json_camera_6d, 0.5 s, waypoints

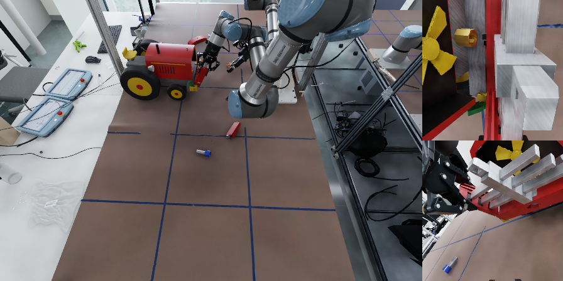R 116 -439 1345, -69 72 -7, -30 -18 94, 25. L -47 -391 1238, -41 75 52, 91 30 28, 40. Camera 1009, 0 -56 -83
{"right": {"position": [0.116, -0.439, 1.345], "rotation": [-0.665, -0.665, -0.341, -0.296, -0.184, 0.937], "gripper": 0.025}, "left": {"position": [-0.047, -0.391, 1.238], "rotation": [-0.052, -0.584, 0.810, 0.911, 0.305, 0.278], "gripper": 0.040}}

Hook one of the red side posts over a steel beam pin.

{"right": {"position": [0.116, -0.439, 1.345], "rotation": [-0.665, -0.665, -0.341, -0.296, -0.185, 0.937], "gripper": 0.024}, "left": {"position": [-0.046, -0.396, 1.241], "rotation": [-0.083, -0.523, 0.848, 0.910, 0.307, 0.278], "gripper": 0.000}}
